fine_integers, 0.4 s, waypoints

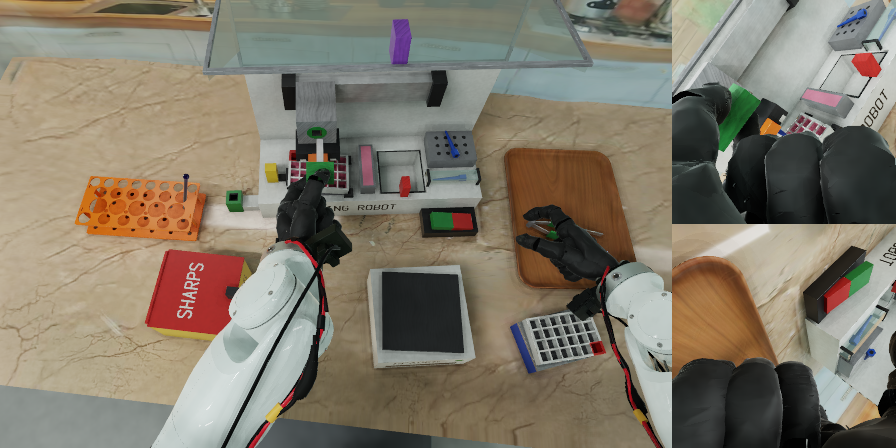R 476 -291 74, 20 90 -38, -80 37 47, 69, tips -53 -97 187, -34 -191 208, -24 -119 108, -11 -113 98, 0 -120 88. L 494 63 213, 91 -30 29, 32 5 -95, 9, tips -31 141 198, -27 153 189, -32 128 106, -16 126 95, -5 130 83. Camera 164 13 777, 41 3 -91, 9 -100 1
47624,-29054,7410,-8741,19948,11767,6877,-5309,-9726,18748,-3395,-19073,20776,-2409,-11892,10832,-1110,-11325,9827,-6,-12022,8830,49369,6266,21330,-7490,12193,-14748,921,-3095,14095,19828,-2691,15273,18926,-3211,12802,10556,-1573,12584,9493,-525,13010,8303

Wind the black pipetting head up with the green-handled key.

47540,-29031,7333,-8830,19961,11612,6847,-5329,-9707,18751,-3411,-19092,20775,-2409,-11892,10832,-1114,-11329,9824,-6,-12023,8829,49550,6483,21130,-7937,12158,-14944,0,-3186,14119,19790,-2716,15322,18955,-3211,12802,10556,-1573,12584,9493,-525,13010,8302
